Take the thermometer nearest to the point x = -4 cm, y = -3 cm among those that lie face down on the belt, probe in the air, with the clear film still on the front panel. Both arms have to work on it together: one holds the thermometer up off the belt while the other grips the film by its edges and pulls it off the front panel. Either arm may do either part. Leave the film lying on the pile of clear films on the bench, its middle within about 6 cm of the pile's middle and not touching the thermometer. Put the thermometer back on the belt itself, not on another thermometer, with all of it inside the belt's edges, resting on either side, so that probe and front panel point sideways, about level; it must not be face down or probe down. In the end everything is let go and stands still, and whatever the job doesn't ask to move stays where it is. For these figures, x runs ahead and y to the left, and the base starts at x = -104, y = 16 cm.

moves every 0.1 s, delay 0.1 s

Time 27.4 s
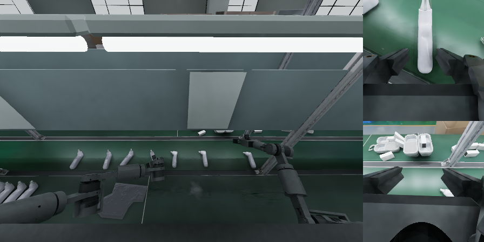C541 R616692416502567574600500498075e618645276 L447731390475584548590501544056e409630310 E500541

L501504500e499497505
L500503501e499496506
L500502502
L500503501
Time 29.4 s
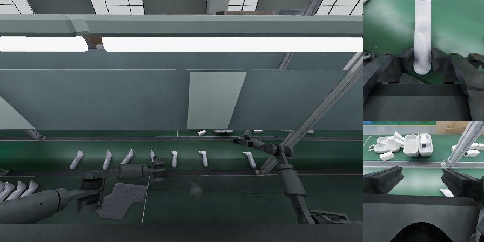C541 R616692416502567574600501498075e618645276 L448734390475584548590501544033e411628312 E500541

L500488500
L500486500
L499490501
L499490501
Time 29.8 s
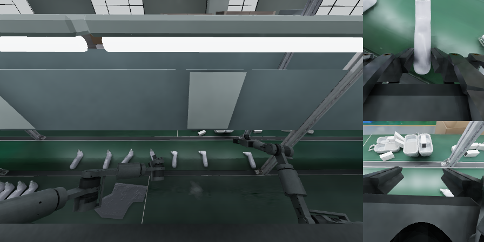C541 R616692416502567574600501498075e618645276 L448730390476584548590501544033e408628313 E500541

L500487501
L500486501
L500487500
L499492500e494496507
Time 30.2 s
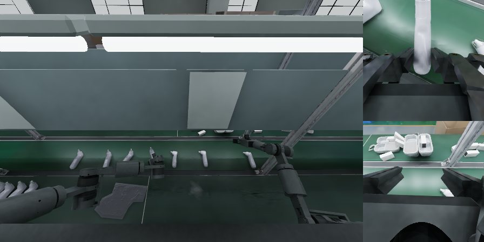C541 R616692416502567574600500498075e618645276 L448724390475584548590501544033e406627315 E500541

L500492500e494495507
L500489501
L500493501
hold
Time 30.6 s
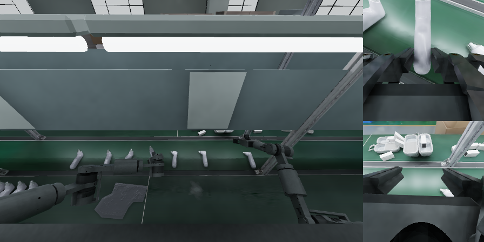C541 R616692416502567574600500498075e618645276 L448721391475584549590501544033e404626317 E500541

hold
hold
L501501500e498500500
L504503501500501497490e495500500
L507505501500502495490e489501501
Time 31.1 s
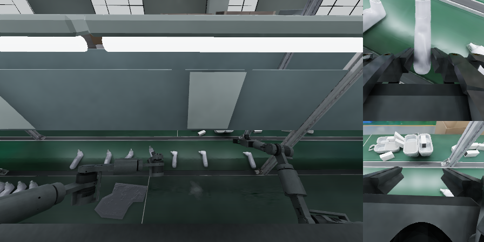C541 R616692416502567574600500498075e618645276 L450721391478584549590498543033e402626317 E500541

L510508501499503493490e487500502
L514510501498504491490e484500502
L516511500498505489490e481500502
L519511498498506487490e476499503
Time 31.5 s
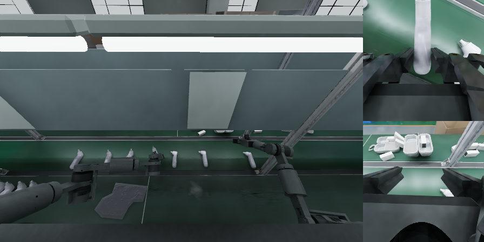C541 R616692416502567574600500498075e618645276 L456724392492587548591487538033e397626318 E500541

L521510495498506486490e474498503
L523506493497506484490e472498502
L524503489496507483490e469497501
L524499486496507482490e468495501
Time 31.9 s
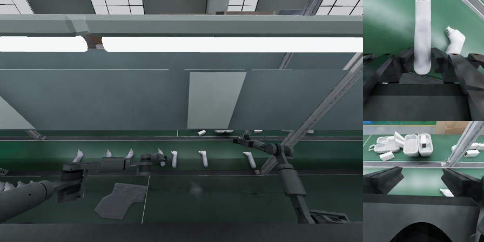C541 R616692416502567574600500498075e618645276 L466727389518588544589466530033e385625319 E500541

L524493482496506480490e466494501
L523487479496506480490e465493499
L521482476495506480490e466492499
L518476474495505479490e465490498
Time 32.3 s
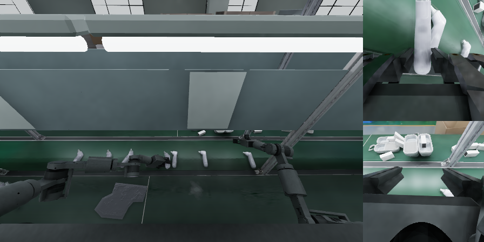C541 R616692416502567574600500498075e618645276 L477721380549580535578442525033e370622319 E500541

L515470472495505479490e465489497
L512464471494505479490e466488496
L509459472494504479490e467487495
L505455473494503480490e469486495
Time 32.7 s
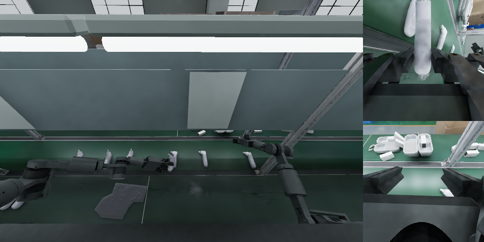C541 R616692416502567574600500498075e618645276 L484702366577559523554420526033e354616317 E500541

L500453475494502480490e470485494
L497451477495502481490e472486493
L494450479494501482490e474485494
L492451482495501483490e476485494
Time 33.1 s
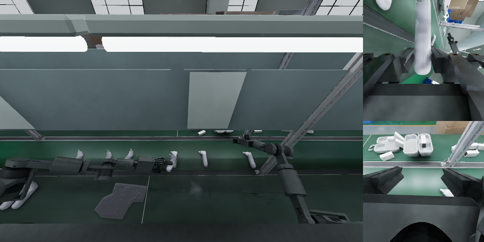C541 R616692416502567574600500498075e618645276 L483680356592536517530410532033e343610315 E500541

L489453485496500485490e479486494
L488457488496500486490e481486494
L488462491496500488490e485488495
L489467492497499490490e487490496
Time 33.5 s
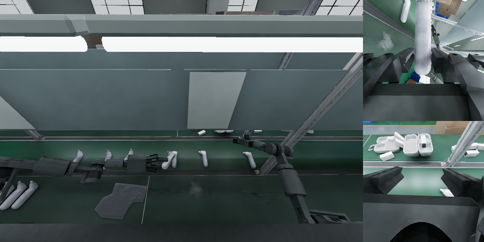C541 R616692416502567574600500498075e618645276 L479662350597518515511408537033e335605312 E500541

L491473494497499492490e490492496
L493482497497500494490e493494497
L496490499499500497490e497497499
L499496499e499498500
